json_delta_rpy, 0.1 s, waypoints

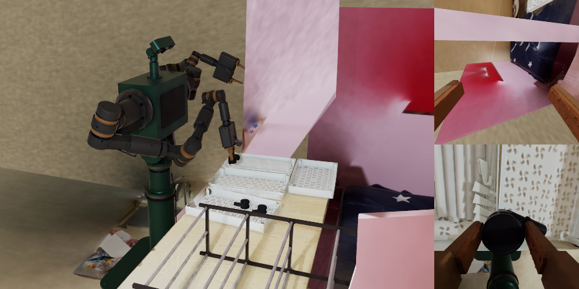R 343 58 93, 22 -9 -97, 12 -99 12, 35. L 254 497 373, 94 1 -35, -35 2 -94, 72. Camera 897 -1678 814, -32 88 -34, 94 34 0

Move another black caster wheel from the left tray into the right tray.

{"right": {"position": {"x": 41.9, "y": -101.3, "z": -10.6}, "rotation": {"roll": 0.8, "pitch": 1.0, "yaw": -10.3}, "grip": 0.31}, "left": {"position": {"x": -0.1, "y": -0.2, "z": -0.3}, "rotation": {"roll": 0.1, "pitch": 0.0, "yaw": 0.0}}}
